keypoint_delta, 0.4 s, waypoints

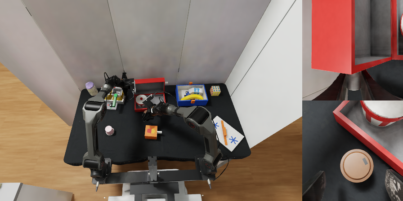R -43 971 539, -35 87 34, 69 0 72, 70. L -176 918 745, 34 80 50, 7 50 -86, 16. Camera 1042, -2 83 55, 100 3 0

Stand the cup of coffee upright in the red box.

R490522511501498507494497501 L500500500499492514501508486
